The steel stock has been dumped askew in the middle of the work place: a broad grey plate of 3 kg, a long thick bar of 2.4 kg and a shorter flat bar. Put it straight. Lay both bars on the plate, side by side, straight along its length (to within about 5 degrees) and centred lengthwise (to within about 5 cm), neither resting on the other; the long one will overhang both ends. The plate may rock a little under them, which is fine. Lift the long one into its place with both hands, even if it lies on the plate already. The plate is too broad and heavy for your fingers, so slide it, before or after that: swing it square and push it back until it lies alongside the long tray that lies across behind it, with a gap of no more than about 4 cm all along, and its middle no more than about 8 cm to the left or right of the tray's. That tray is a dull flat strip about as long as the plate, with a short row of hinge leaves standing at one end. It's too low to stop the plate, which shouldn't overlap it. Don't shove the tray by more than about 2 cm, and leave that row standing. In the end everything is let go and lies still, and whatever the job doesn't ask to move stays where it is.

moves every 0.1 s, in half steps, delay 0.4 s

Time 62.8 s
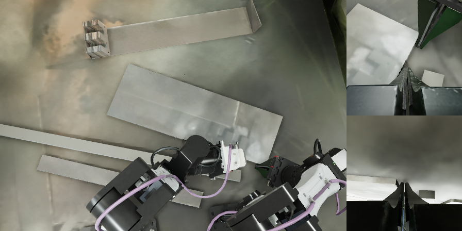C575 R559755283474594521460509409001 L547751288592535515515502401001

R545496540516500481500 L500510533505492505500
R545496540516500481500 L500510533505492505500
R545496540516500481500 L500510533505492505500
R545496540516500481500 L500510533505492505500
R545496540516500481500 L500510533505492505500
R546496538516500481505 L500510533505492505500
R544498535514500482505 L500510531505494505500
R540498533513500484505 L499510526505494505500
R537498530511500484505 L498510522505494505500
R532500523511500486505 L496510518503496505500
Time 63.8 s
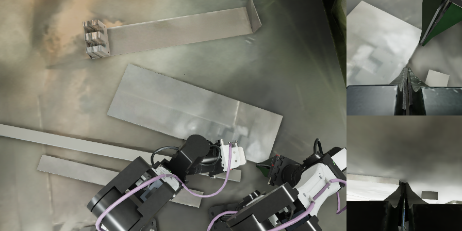C575 R560755284475594522460511409001 L546752289592536517517503402001

R525500517508500489505 L496510511501496504500
R518500512505500493505 L495510503
R513500507503500495505 L494510499
R509500504503500495505 L495510497
R509500504503500496505 L495510497
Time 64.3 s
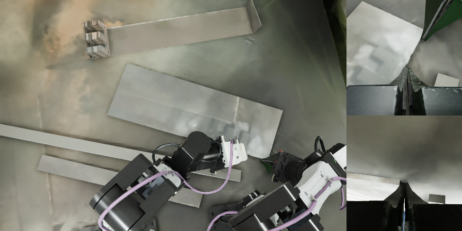C575 R563755287479594525461516409001 L547752292591536520519505402001

R505500505503500496505 L497510495
R501500506503500496505 L499510496
R505502515500494498505 L498504512500496502500
R511504525496490501505 L496502528500494500500
R511504527495490503505 L498500532500494498500
R507506524495492503505 L500498533500494498500
R498506512496496501505 L502498521
R489506506495498503505 L505498513
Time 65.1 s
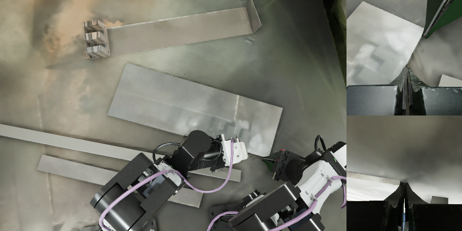C575 R564755288481594527462518409001 L547752293591536521520507402001

R485506503493498503505 L506498509498496500500
R481506502493498503505 L509498508
R481506504493498503500 L511498508498496498500
R479506504493498505500 L513498509
R482506507493498505500 L512498511496494497500
